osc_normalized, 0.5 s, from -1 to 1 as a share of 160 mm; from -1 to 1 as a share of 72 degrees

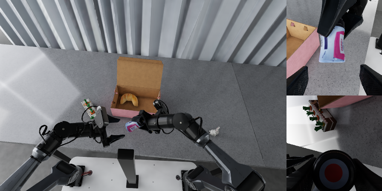R 194 -16 179, 22 76 -60, -26 -55 -79, 47. L 161 65 185, 31 -82 -49, -94 -35 0, 71. Camera -100 -31 834, 56 -1 -83, 3 -100 3

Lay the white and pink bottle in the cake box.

[0.737, -0.084, 0.122, -0.396, -0.276, 0.120, 0.18, 0.587, 0.443, -0.070, 0.193, 0.227, 0.396, -0.32]
